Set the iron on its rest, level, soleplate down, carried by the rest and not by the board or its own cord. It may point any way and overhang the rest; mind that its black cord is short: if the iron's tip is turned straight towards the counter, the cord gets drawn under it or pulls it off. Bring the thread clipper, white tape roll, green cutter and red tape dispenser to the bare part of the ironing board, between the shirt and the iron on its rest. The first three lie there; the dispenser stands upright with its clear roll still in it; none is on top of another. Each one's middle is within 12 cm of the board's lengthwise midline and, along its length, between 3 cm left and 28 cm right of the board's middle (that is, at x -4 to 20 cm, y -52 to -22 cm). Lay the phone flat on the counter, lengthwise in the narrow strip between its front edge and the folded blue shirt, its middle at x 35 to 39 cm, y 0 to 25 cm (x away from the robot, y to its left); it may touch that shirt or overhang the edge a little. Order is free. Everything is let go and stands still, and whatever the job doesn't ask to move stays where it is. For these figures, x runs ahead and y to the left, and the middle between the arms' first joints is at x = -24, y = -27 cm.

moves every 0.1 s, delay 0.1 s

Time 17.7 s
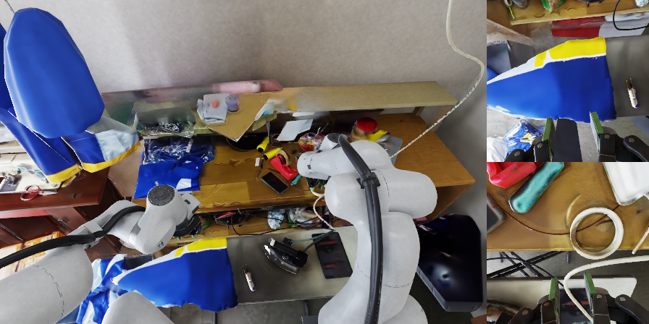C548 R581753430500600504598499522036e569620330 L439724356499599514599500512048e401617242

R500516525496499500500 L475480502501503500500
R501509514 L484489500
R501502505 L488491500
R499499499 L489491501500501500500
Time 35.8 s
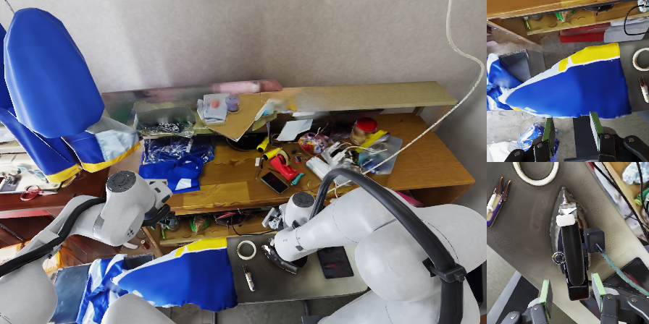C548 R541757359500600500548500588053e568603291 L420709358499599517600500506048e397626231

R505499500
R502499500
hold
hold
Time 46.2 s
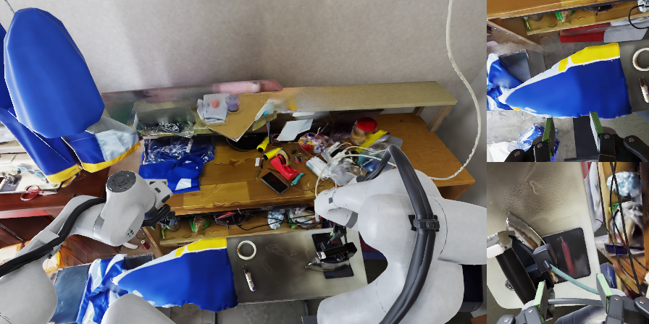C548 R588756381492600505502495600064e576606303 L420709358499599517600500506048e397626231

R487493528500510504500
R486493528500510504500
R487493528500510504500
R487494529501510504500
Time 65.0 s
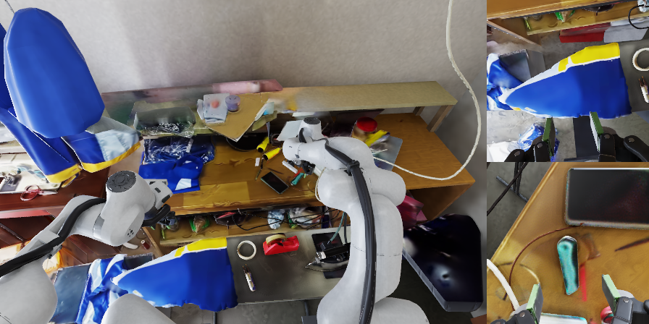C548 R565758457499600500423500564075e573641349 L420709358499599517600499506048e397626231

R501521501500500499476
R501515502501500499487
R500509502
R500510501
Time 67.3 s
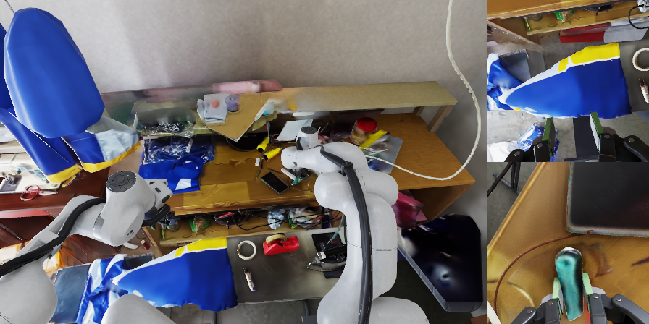C548 R565771457500600500423500564028e573648352 L420709358499599517600499506048e397626231

R500500500500500500472
R500491500500500500472
R500482500
R500475499
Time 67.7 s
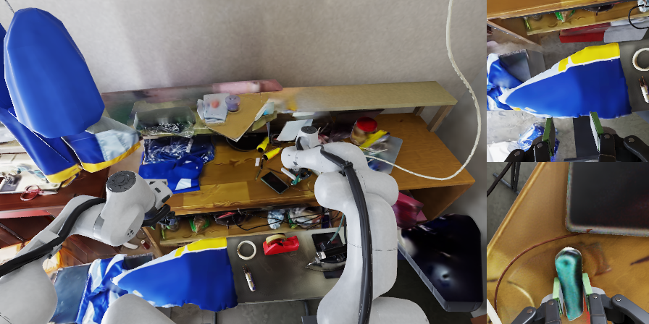C548 R565769457500600501423500564028e573647352 L420709358499599517600499506048e397626231

R500477497
R499489497
R499498498
hold
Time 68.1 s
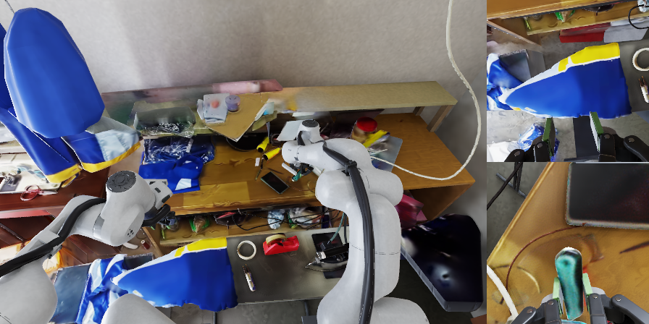C548 R566762457501600500423501564028e573643350 L420709358499599517600499506048e397626231

hold
hold
hold
R495499487500503501490
R491499475500505501490
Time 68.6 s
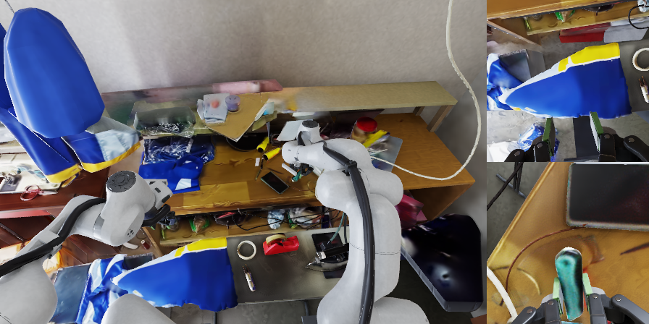C548 R565762456500600500424500565028e573642349 L420709358499599517600499506048e397626231

R488499465500506500490
R488499465500507499490
R488500466500507500490
R489500467501506500490
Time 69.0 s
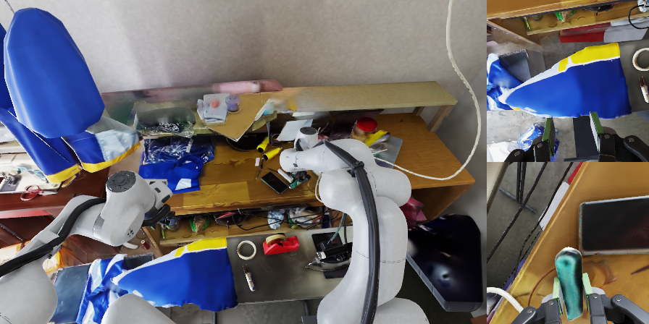C548 R560762443500600499430500572028e571634343 L420709358499599517600499506048e397626231

R490499466501506500490
R489499465500507499490
R489499466500507500490
R489499467500506500490
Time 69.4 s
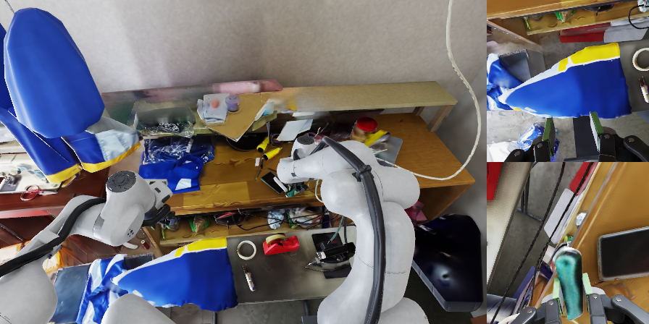C548 R555762430500600500438500578028e569626336 L420709358499599517600499506048e397626231

R490499466500506500490
R489499466500507500490
R488499467501507500490
R489499466501506500490
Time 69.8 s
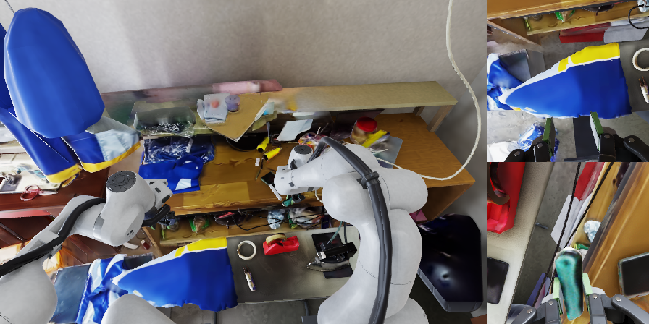C548 R550762416500600499446501584028e567620329 L420709358499599517600499506048e397626231

R489500466501506500490
R489499466500507500490
R489499467500507500490
R488499467500507500490
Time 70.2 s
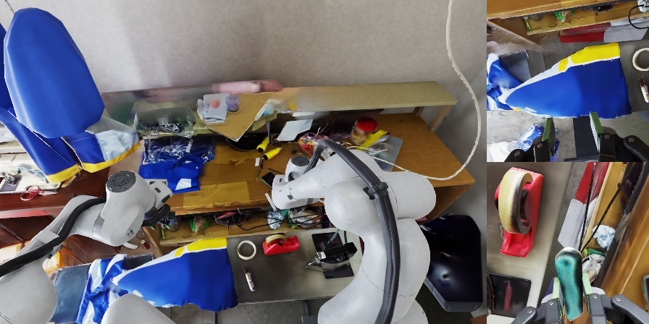C548 R546762402500600500454500589028e566615322 L420709358499599517600499506048e397626231

R488499466501507500490
R489499466500506500490
R489499467500506500490
R489499467500507500490
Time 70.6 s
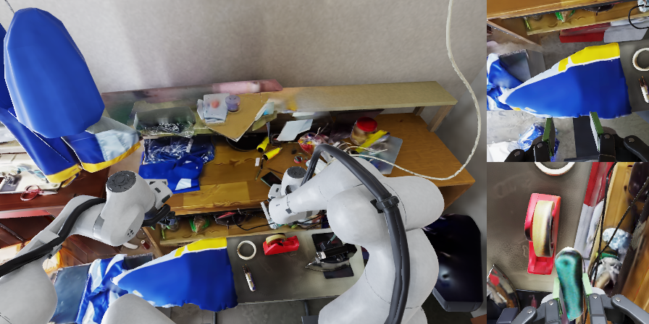C548 R541762389500600500463501593028e564611315 L420709358499599517600499506048e397626231

R488499466501507500490
R488499466501506500490
R488499467500506500490
R488499467500507500490
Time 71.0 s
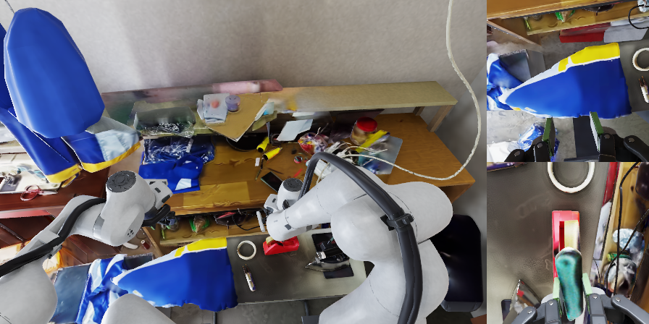C548 R536761375500600500472500596028e563608307 L420709358499599517600499506048e397626231

R488499467500507500490
R489499466501507500490
R489500466500507500490
R488501467500507500490
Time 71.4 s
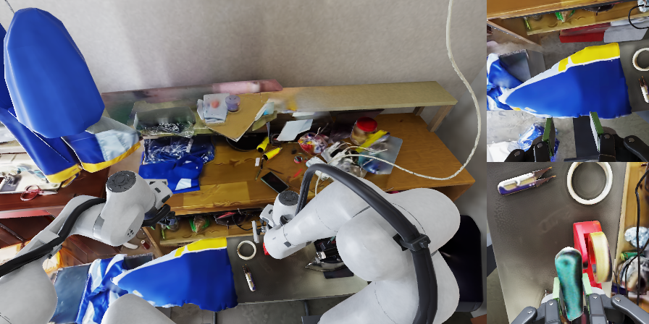C548 R531761361501600500482500598028e562605300 L420709358499599517600499506048e397626231

R488505468500507500490
R489509469501508500490
R491518472501505500490
R491523476
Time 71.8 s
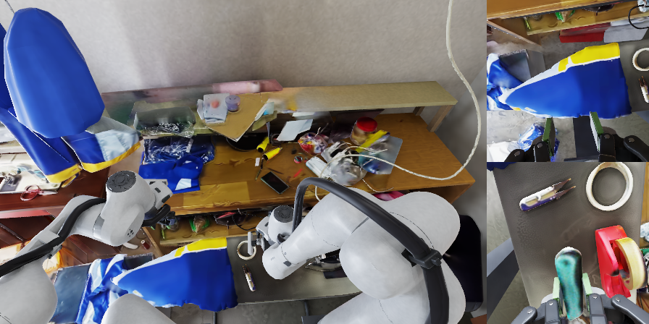C548 R526764348501600500493500600028e560605298 L420709358499599517600499506048e397626231

R493531483
R496533489
R497534493
R496534494
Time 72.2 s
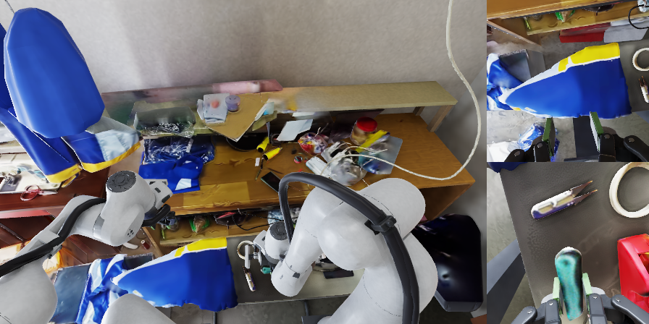C548 R524776341501600500493500600028e554610309 L420709358499599517600499506048e397626231

R497520497
R499517498
R501516500
R500522497
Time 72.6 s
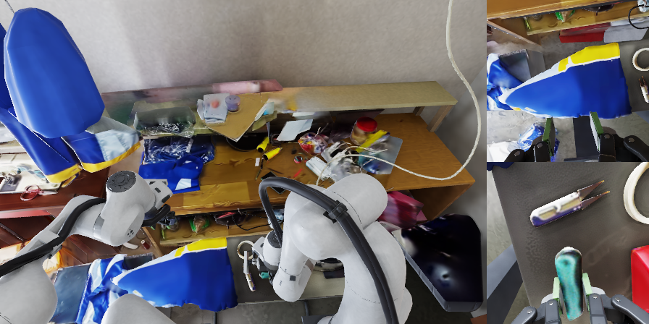C548 R523785339501600500493500600028e543618317 L420709358499599517600499506048e397626231

R498516499
R499509502
R501508502
R501511500
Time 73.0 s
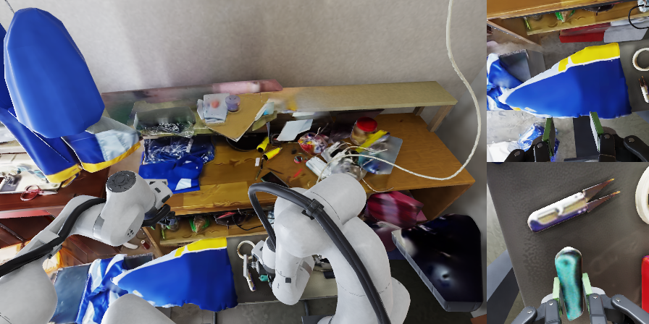C548 R522791338501600500493500600028e536623321 L420709358499599517600500506048e397626231

R500510500
R500505501
R501505501
R501507501
